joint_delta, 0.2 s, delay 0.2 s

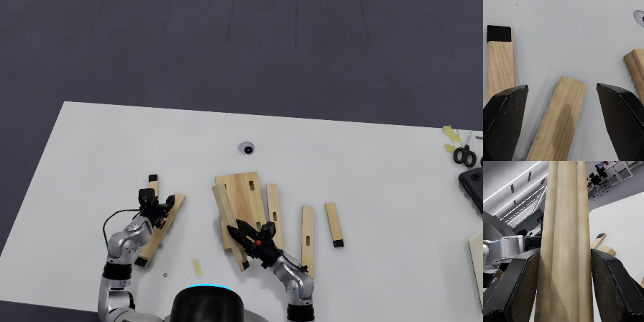R joints 0 -11 -1 -23 54 43 30, 281 -13 150, 56 82 14, 69 -36 -63, 34. L joints -20 37 2 -5 -69 55 24, 380 198 73, 81 -16 -57, 2 -96 29, 50. Camera -30 -50 1043, 49 3 -87, 6 -100 0

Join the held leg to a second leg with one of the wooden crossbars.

R504498496499499503497466 L435498447587567509562499
